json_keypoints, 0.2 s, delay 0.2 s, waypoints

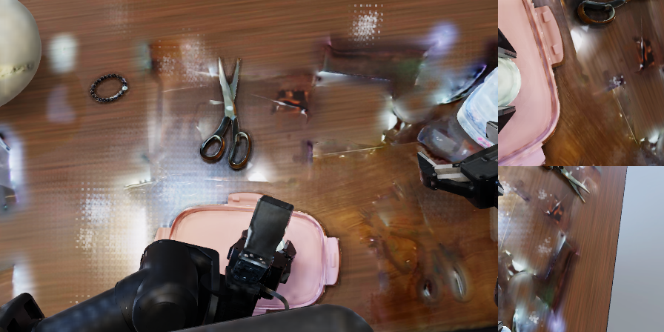R 362 -336 188, 79 20 -57, 24 -97 1, 107. L 279 -58 52, 48 -31 -82, -54 -84 0, 48. Camera 140 -23 851, 33 -3 -94, -16 -99 -3
{"right": {"points": [266.6, -359.3, 257.2, 346.5, -274.3, 187.9, 377.5, -397.0, 188.7]}, "left": {"points": [221.1, -21.3, 150.0, 260.7, -87.0, 51.6, 297.3, -29.2, 51.4]}}

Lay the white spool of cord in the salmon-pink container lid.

{"left": {"points": [219.9, -20.2, 147.8, 265.3, -76.1, 49.1, 289.5, -37.9, 49.0]}}
